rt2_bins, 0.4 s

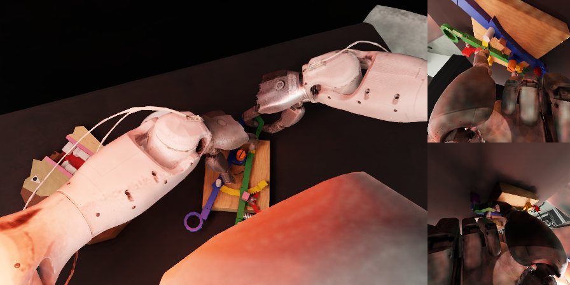R 450 -161 67, -9 24 -97, -76 -65 -9, 8, tips -47 -85 192, -45 -101 193, -28 -77 96, -8 -81 89, 9 -88 81. L 387 -74 83, -20 -12 -97, 62 -78 -3, 78, tips -65 48 197, -64 141 198, -29 79 95, -10 81 92, 9 87 82. Camera 186 62 801, 34 -14 -93, -37 -93 0

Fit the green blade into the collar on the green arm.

0 129 129 125 127 128 129 255 128 128 128 128 128 128 128 128 128 128 128 128 128 128 128 128 128 128 128 128 128 46 128 128 128 128 128 128 128 128 128 128 128 128 128 128 128
